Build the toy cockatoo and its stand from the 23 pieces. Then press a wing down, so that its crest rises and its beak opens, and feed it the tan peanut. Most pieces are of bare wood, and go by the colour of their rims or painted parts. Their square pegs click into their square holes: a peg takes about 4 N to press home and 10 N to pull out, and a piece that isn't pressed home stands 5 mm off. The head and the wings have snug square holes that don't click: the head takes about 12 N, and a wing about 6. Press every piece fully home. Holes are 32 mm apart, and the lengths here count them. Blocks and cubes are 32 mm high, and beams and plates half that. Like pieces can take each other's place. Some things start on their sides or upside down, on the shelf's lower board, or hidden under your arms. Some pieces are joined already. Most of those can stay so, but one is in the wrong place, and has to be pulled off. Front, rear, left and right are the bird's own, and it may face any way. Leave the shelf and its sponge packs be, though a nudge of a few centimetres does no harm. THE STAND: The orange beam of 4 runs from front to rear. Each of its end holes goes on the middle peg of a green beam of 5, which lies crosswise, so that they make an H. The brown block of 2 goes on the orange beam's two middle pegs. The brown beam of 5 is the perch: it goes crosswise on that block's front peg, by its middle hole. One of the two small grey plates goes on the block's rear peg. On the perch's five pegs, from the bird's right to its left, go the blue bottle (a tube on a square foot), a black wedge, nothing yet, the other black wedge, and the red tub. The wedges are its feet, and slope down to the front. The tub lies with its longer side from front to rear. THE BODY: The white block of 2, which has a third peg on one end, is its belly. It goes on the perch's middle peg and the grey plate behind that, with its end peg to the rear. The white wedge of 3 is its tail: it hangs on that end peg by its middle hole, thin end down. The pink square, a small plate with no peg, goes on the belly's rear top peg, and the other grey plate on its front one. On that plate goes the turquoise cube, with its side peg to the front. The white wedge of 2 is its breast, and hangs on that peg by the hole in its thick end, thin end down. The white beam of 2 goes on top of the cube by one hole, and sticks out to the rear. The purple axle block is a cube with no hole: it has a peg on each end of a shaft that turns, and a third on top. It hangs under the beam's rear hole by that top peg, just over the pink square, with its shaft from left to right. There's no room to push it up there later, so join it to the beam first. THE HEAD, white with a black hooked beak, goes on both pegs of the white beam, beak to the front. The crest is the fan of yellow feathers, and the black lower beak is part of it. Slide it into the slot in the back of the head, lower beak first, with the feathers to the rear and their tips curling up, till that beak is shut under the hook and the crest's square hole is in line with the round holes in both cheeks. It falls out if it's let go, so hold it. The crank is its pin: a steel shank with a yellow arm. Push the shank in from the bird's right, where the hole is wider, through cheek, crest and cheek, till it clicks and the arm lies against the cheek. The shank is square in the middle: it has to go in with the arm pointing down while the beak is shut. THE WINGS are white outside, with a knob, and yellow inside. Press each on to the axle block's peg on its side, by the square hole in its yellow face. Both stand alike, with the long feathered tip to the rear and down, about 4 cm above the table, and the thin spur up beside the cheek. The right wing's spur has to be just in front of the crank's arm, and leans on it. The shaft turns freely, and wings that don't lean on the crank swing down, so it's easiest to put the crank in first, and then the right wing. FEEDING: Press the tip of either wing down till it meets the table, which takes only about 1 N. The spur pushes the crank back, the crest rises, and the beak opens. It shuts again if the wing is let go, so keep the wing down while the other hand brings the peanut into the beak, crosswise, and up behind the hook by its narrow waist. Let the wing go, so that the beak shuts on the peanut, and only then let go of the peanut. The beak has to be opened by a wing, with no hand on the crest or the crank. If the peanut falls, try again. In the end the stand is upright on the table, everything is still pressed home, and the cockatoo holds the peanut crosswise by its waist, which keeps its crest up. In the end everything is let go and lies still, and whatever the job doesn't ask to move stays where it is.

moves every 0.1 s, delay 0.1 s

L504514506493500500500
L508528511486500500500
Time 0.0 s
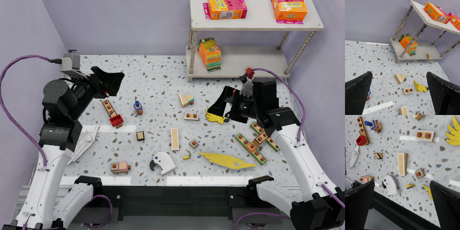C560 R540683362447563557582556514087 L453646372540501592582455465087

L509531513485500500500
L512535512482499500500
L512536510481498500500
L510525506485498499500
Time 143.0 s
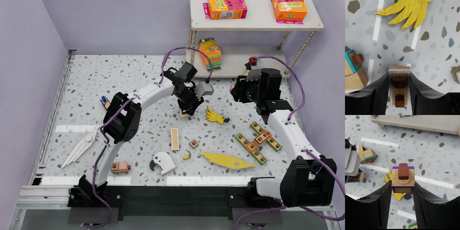C560 R560692393470551581595512528031 L522728385557582498523482404031

R455503507511481509490 L496456512494485483490
R453502504513480510490 L497453513494484481490
R460502501511483508490 L499457509496488483490
R456504497511481508490 L496455510495486482490
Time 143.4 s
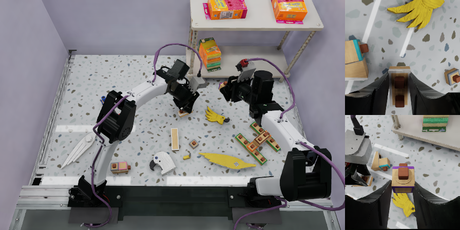C560 R549693395454539580589515544031 L519726387563577501536472411031

R455500494512480509490 L495452511494485481490
R449500488514477510490 L492451510491483479490
R445503482514474510490 L489448512490482478490
R447502475515473510490 L488446512490482477490
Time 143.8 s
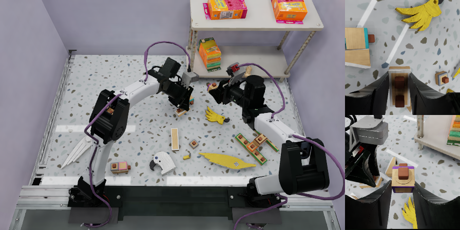C560 R538695394439528574579515559031 L515722388570571505547459422031

R449499471516473510490 L488446510490483477490
R463496476513480508490 L495451507494489481490
R465495473513480508490 L494451506494490481490
R466495469513479508490 L492451506494490481490
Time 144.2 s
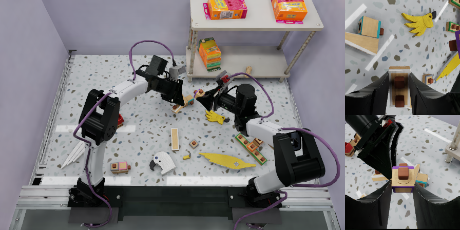C560 R525697388423515562564512576031 L511716391577563510554444438031

R472499471510482506490 L492456503495492483490
R472502468508482506490 L487453505494491482490
R473500468509483505490 L485449505493490480490
R472500467508483505490 L481447501491489478490
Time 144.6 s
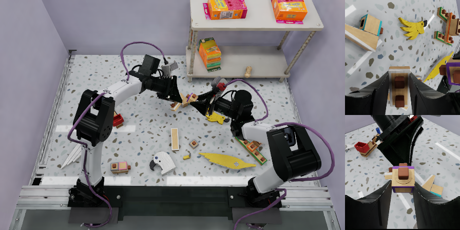C560 R518696382414504551551507586031 L507712391581557513555432451031

R472502467507483504490 L478445500489488477490
R474500475505487504490 L477443500489488477490
R476499482504490503490 L478443498489490477490
R480500488501493502490 L480446495490492478490
